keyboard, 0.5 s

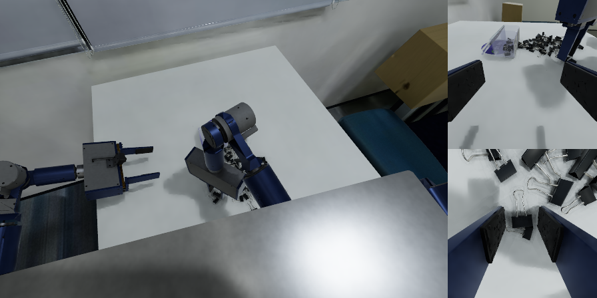R -21 632 235, 1 100 1, 86 0 -52, 36. L -219 570 302, 87 35 34, 36 0 -93, 86. Base. Head -14 58. Camera 655, 0 85 52, 100 0 0

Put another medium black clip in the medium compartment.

R> f7
